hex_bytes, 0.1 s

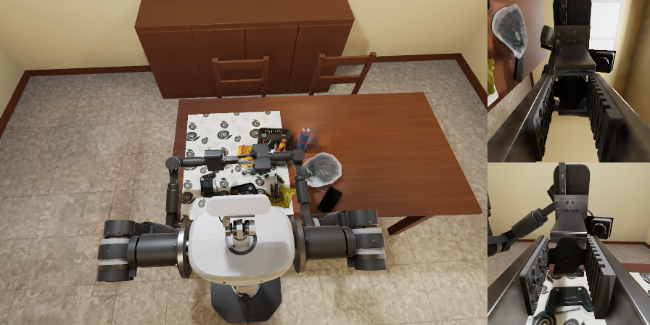R -35 1100 629, -100 1 -7, -7 1 100, 26. L -55 1103 629, 100 -1 4, -1 -100 0, 23. Camera 1382, -1 87 49, 100 1 0

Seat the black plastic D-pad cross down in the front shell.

800800800800800800DAC800800800800800800D36
